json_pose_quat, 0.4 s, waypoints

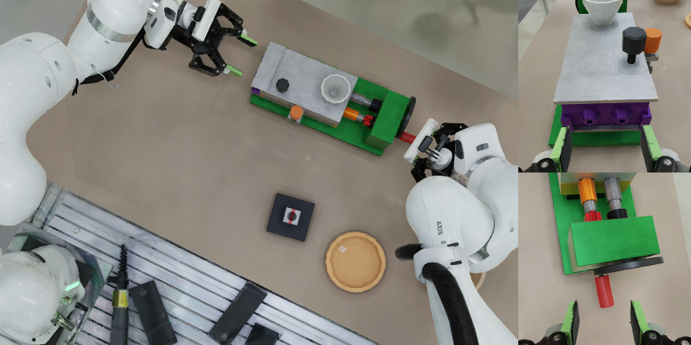R 583 -186 139, 27 45 -85, 96 -11 25, 48. L 599 201 96, 3 -90 -43, -100 -4 1, 64. Camera 275 16 1325, 10 5 -99, 44 -90 0
{"right": {"position": [0.583, -0.186, 0.139], "rotation": [0.073, -0.695, -0.665, -0.265], "gripper": 0.048}, "left": {"position": [0.599, 0.201, 0.096], "rotation": [0.374, 0.612, -0.581, 0.384], "gripper": 0.064}}

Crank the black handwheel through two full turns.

{"right": {"position": [0.585, -0.206, 0.128], "rotation": [0.078, -0.628, -0.720, -0.284]}, "left": {"position": [0.599, 0.202, 0.096]}}
